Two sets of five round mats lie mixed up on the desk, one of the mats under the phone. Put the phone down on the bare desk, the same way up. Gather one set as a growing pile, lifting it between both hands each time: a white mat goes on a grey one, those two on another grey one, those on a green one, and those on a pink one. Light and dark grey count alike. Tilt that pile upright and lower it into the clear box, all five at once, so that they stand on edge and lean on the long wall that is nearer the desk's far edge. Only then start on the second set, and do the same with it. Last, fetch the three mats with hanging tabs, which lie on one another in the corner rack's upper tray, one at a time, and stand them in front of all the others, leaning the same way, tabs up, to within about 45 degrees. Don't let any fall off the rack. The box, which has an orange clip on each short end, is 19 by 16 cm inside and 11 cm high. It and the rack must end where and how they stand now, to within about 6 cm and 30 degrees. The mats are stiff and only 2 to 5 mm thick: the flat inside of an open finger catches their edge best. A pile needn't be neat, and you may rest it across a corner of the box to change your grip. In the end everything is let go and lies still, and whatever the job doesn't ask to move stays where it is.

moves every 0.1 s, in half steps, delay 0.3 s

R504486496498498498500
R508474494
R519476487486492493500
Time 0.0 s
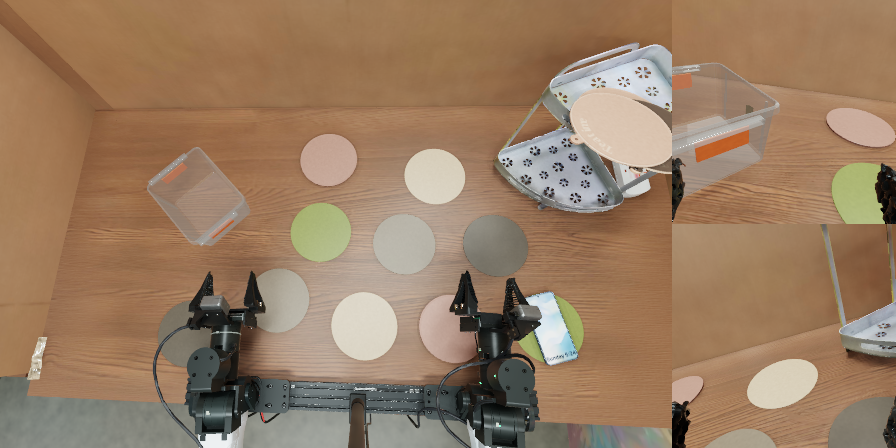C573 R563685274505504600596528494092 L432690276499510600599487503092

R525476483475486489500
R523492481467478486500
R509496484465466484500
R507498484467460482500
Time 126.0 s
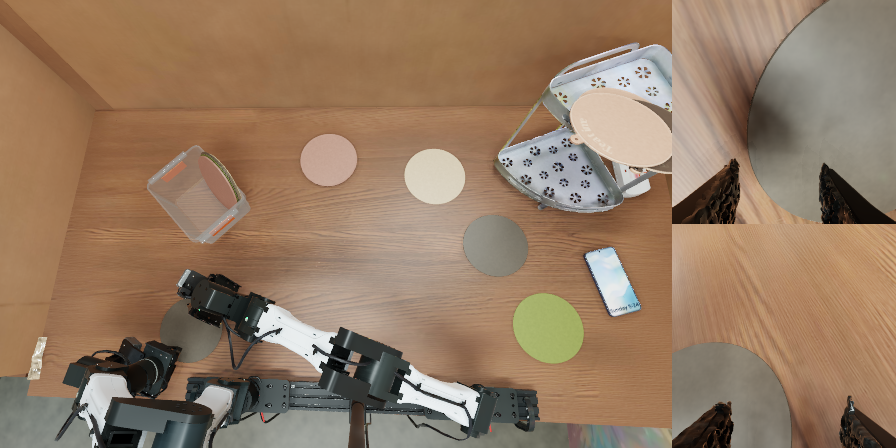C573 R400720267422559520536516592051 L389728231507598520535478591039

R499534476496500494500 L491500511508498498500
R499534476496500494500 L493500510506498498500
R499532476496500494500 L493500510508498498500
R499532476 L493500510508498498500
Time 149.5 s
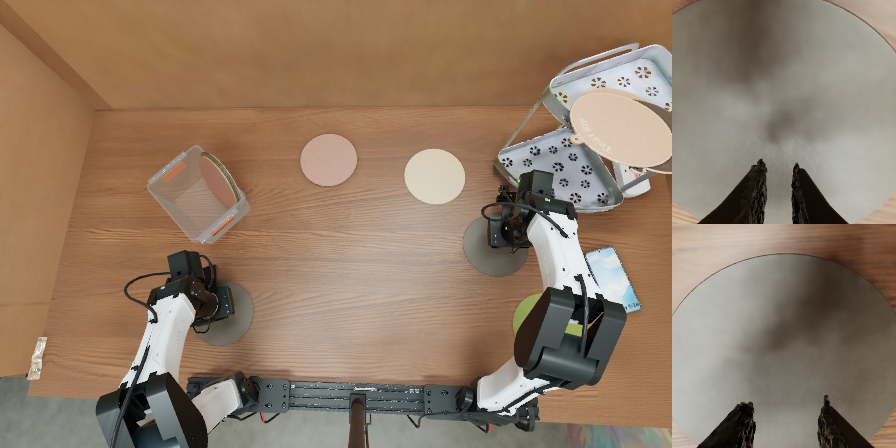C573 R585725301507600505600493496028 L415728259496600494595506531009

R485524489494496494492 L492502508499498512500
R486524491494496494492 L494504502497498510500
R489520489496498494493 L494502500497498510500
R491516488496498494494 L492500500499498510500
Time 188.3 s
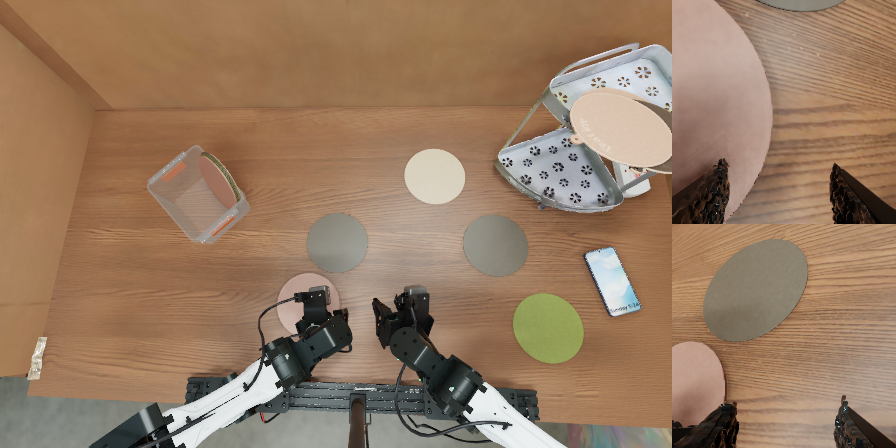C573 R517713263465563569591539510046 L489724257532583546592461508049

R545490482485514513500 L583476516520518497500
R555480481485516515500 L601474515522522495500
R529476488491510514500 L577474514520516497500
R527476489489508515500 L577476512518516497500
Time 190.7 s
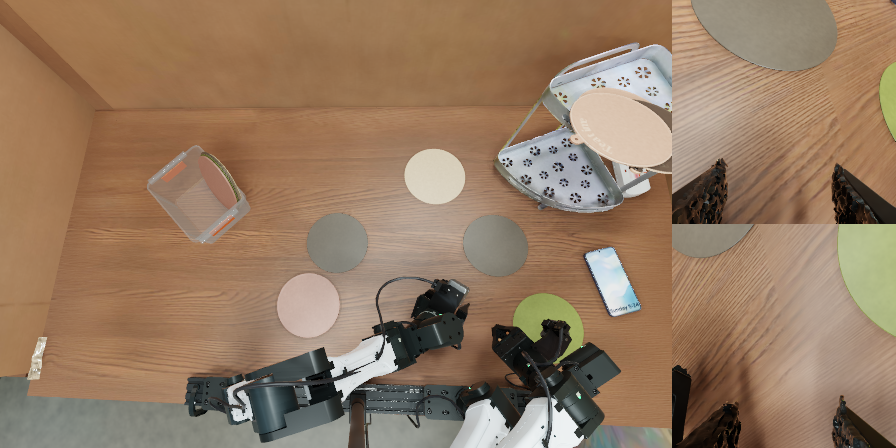C573 R580714244492589545565539434042 L561721265568558545570465438053

R574498492492512502500 L594490489516528495500
R589502487488518503500 L608494492518530495500
R566502491490512505500 L583496488514524497500
R566502489490514503500 L581496486514526499500
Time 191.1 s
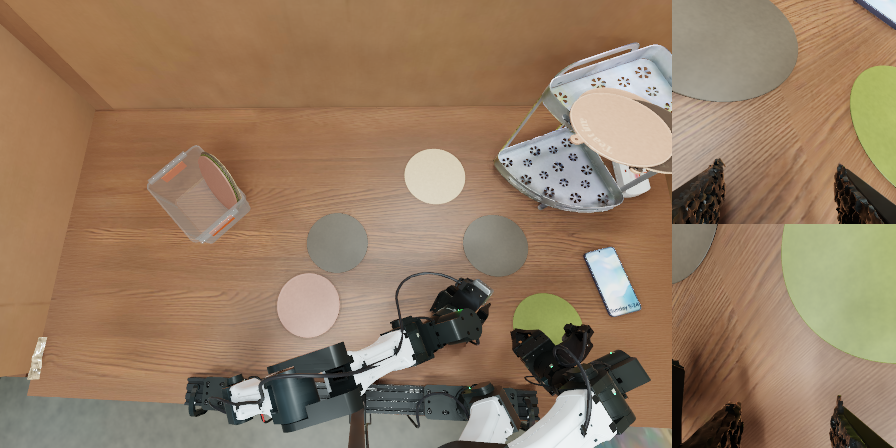C573 R591715242493591540558536427042 L573721266573554541563469428053

R573506486490516505500 L589494485514528497500
R587512483486520505500 L605492487516530495500
R566508489490516505500 L579496484514524495500
R566516489490518505500 L579498484514524495500
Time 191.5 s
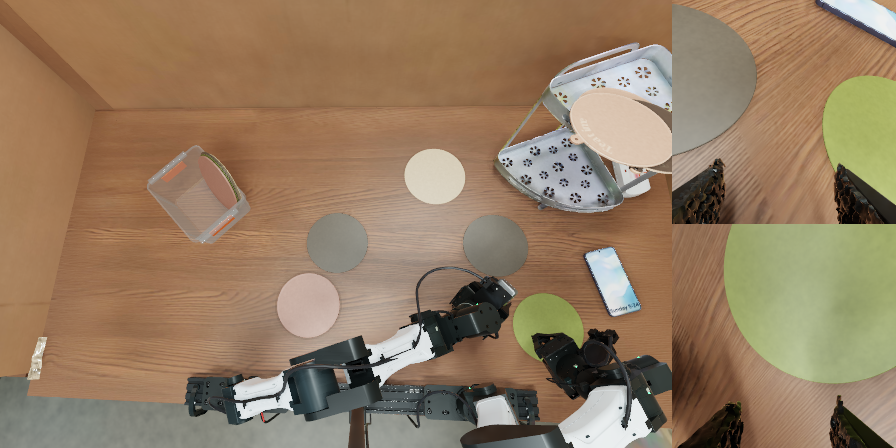C573 R600716239494594534552533421042 L583721267577552537555474421053

R567522489490520505500 L581498484514526497500
R569528488488520507500 L585496484514526495500
R560524489490518507500 L573496482512524495500
R544516494494514504500 L553496481508518496500
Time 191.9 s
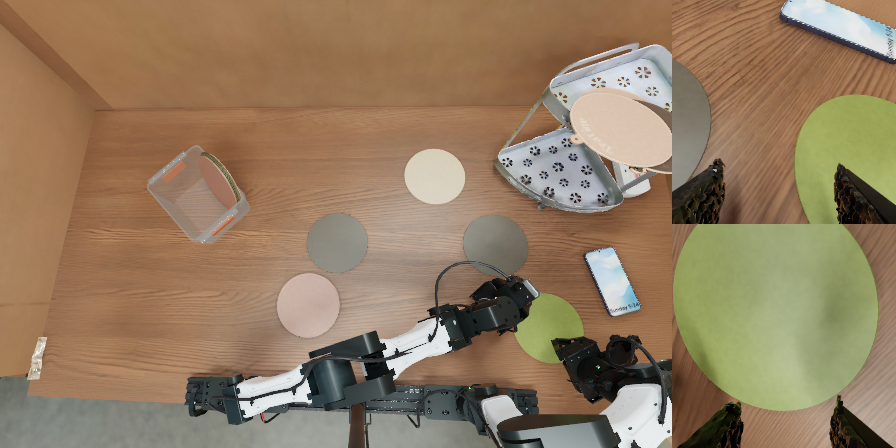C573 R610720236495596528545527415042 L595722267581549532547478414053

R526518497496510504500 L537496482506514496500
R514524499498508506500 L529496482504510496500
R510528499500508506500 L527498485504508498500
R506528500500506508500 L525502485504508498500
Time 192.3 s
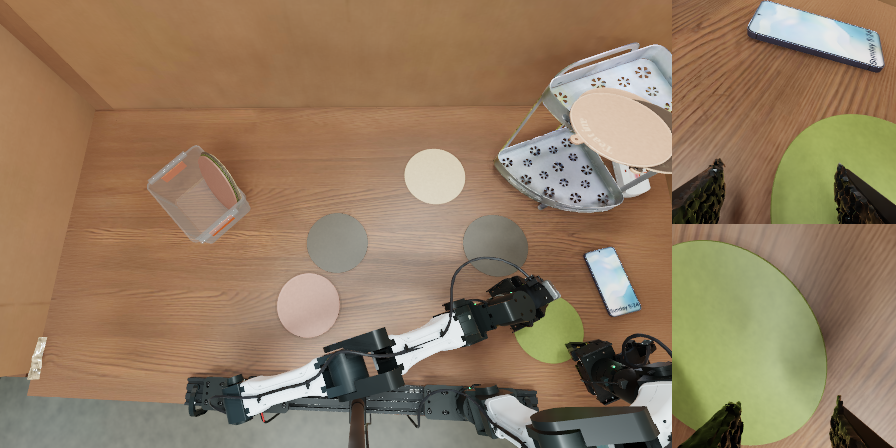C573 R617723234495597523539523411042 L603722267584547527539482410053

R498528500501506510500 L523502485502508498500
R494526500501504510500 L519500485502506498500
R492522500501504510500 L515502485
R488518499501504510500 L513506483
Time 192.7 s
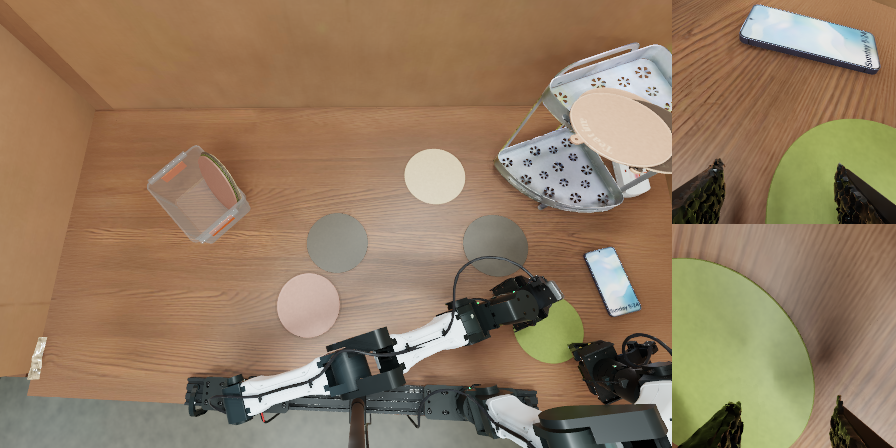C573 R619726234496597523537523410042 L604723267584547526537483409053

R486518499501504512500 L511510483500504498500
R486518501501504510500 L509512484
R488516503501504510500 L509514484
R488516503501504510500 L509514484
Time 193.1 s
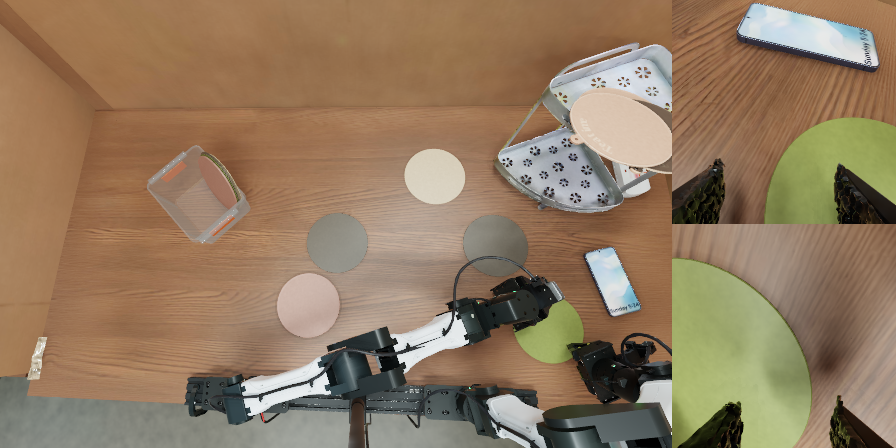C573 R619727233496597522537522410042 L605723267585546526537484408053

R490514503501504510500 L509514484
R490514503501502510500 L509514484
R490514503501502510500 L509514484
R492510504502502506500 L509510484
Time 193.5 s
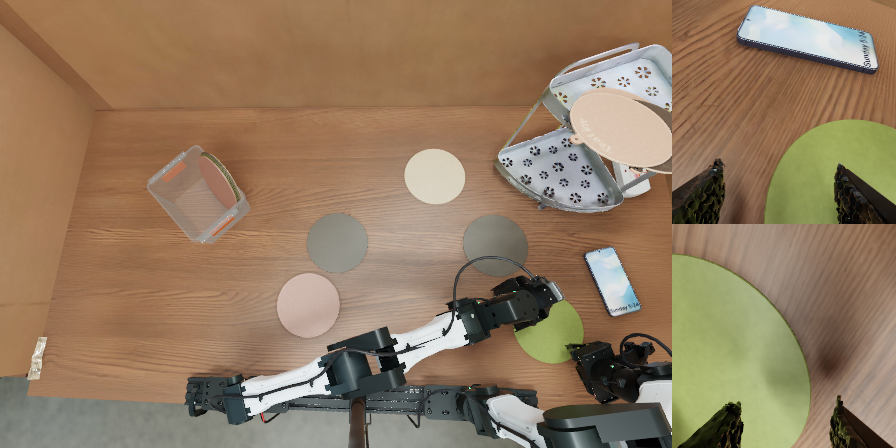C573 R618727233495597522536522410042 L605723267585546526537484408053

R496504504 L509498488
R496502504 L508488496
R498502504 L506482502
R498500504 L504488504
